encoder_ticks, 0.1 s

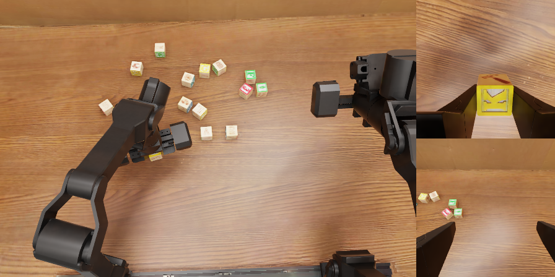R joints 1 71 74 -45 0 -1, 354 -248 297, 74 1 -67, 2 -100 0, 86. L joints -17 100 67 -54 -2 -31, 304 167 78, 6 2 -100, 24 -97 -1, 27. Camera 18 39 904, 36 -1 -93, -4 -100 -1
2056,2859,2891,1536,2045,2040,86,1859,3188,2811,1433,2021,1700,27

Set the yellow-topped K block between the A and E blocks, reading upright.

2056,2859,2891,1536,2045,2040,86,1795,3264,2899,1425,2034,1948,22
